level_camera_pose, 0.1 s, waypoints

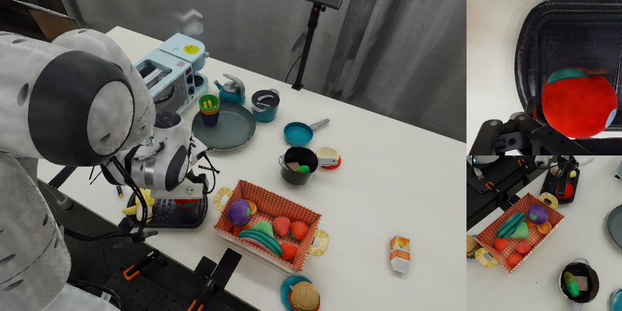R -151 814 456, 0 100 -1, -100 0 1, 88. Camera 871, 0 80 60, 100 0 0
R462703364500600499400500501088

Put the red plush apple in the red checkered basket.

R462707365500600499400500502088
